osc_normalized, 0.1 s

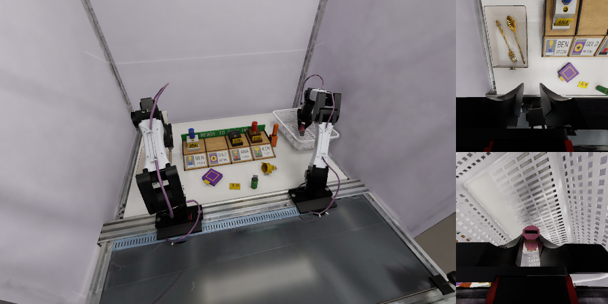R 438 -477 67, 26 -11 -96, -36 -93 1, 32. L 209 327 227, 58 0 -81, 0 -100 0, 38. Camera -432 176 756, 72 -14 -68, -19 -98 0

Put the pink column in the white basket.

[-0.008, 0.003, -0.037, -0.001, 0.008, -0.005, 1.00, 0.000, 0.000, 0.000, 0.000, 0.000, 0.000, 0.15]
